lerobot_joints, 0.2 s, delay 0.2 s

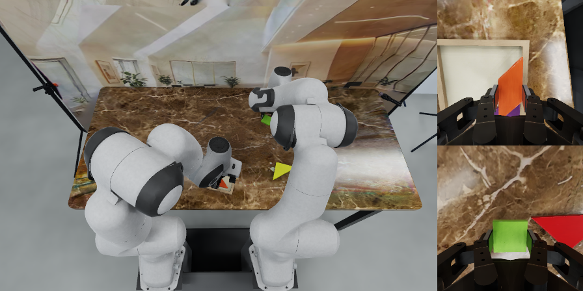R joints -8 32 4 -112 -3 143 -13, 617 -258 57, 0 0 -100, -55 -84 0, 45. L joints 2 1 -41 -163 3 164 18, 280 -4 60, 0 0 -100, -97 25 0, 31. Camera -139 9 1144, 48 -1 -88, -1 -100 1
{"right_j1.pos": -7.5, "right_j2.pos": 31.8, "right_j3.pos": 4.1, "right_j4.pos": -111.9, "right_j5.pos": -3.5, "right_j6.pos": 143.4, "right_j7.pos": -13.0, "right_grip.pos": 53, "left_j1.pos": 2.5, "left_j2.pos": 1.2, "left_j3.pos": -41.1, "left_j4.pos": -163.0, "left_j5.pos": 3.2, "left_j6.pos": 163.6, "left_j7.pos": 18.4, "left_grip.pos": 37}

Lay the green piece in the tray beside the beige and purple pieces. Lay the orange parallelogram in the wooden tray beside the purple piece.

{"right_j1.pos": -7.5, "right_j2.pos": 31.8, "right_j3.pos": 4.1, "right_j4.pos": -111.9, "right_j5.pos": -3.5, "right_j6.pos": 143.4, "right_j7.pos": -13.0, "right_grip.pos": 5, "left_j1.pos": 2.0, "left_j2.pos": 2.9, "left_j3.pos": -40.9, "left_j4.pos": -161.9, "left_j5.pos": 6.8, "left_j6.pos": 163.8, "left_j7.pos": 14.7, "left_grip.pos": 0}
